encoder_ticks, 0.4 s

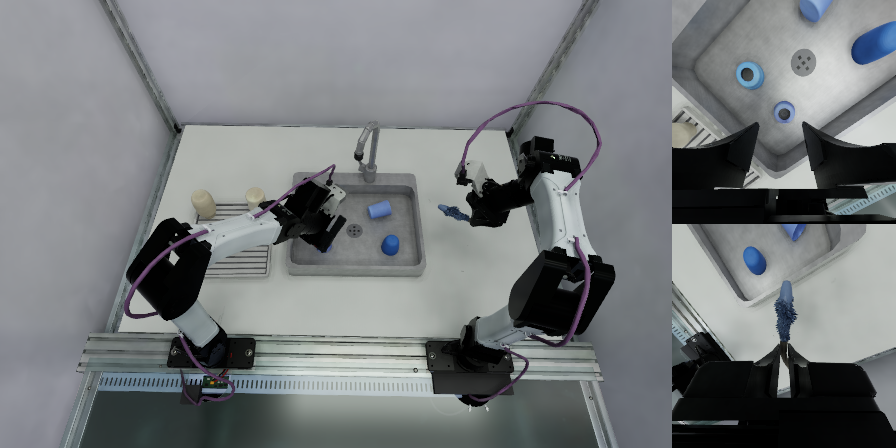R joints -14 87 78 -74 -32 -74, 285 -314 183, 24 48 -84, 89 -46 -1, 11. L joints -40 94 57 -17 -1 -1, 296 59 78, 46 -36 -81, -62 -78 0, 69. Camera -169 15 931, 50 0 -86, 1 -100 1
1888,3035,2941,1206,1686,1205,11,1589,3112,2697,1852,2035,2035,69

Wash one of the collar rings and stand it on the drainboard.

1888,3035,2941,1206,1686,1205,0,1584,3113,2686,1860,2038,2042,68
